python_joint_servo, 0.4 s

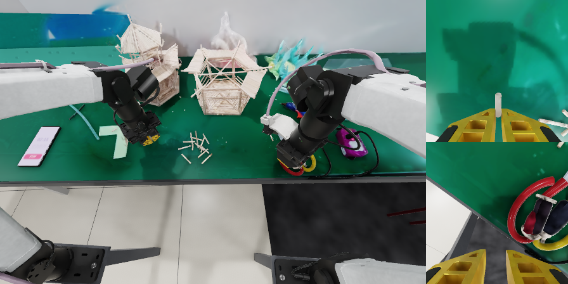R joints 11 90 65 -64 0 -32, 267 -256 102, 1 1 -100, 69 -72 0, 15. L joints -25 113 82 -56 1 -62, 340 150 54, 4 -3 -100, 61 -79 4, 3. Camera 60 -78 528, 50 5 -86, 5 -100 -3
right.servo_j([0.193, 1.576, 1.132, -1.114, -0.003, -0.565])
right.gripper.move(0.015)
left.servo_j([-0.435, 1.977, 1.431, -0.981, 0.020, -1.088])
left.gripper.move(0.003)

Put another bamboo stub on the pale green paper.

right.gripper.move(0.014)
left.servo_j([-0.271, 1.955, 1.390, -0.992, 0.016, -0.893])
left.gripper.move(0.000)
